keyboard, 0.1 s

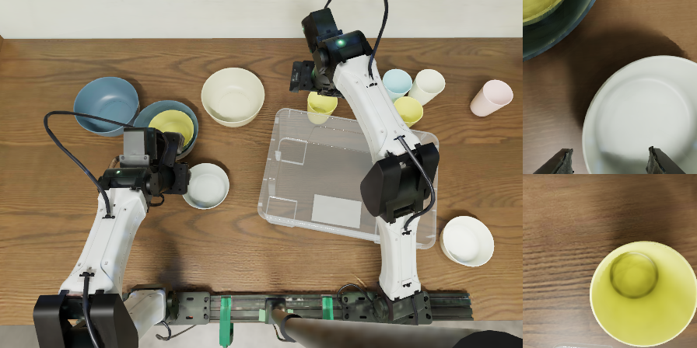R 144 751 478, 3 95 32, 99 2 -13, 92. L -183 796 269, 20 90 39, 98 -16 -13, 36. Camera 904, 1 95 32, 100 -1 0

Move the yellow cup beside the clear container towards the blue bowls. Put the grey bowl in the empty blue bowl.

L> r1
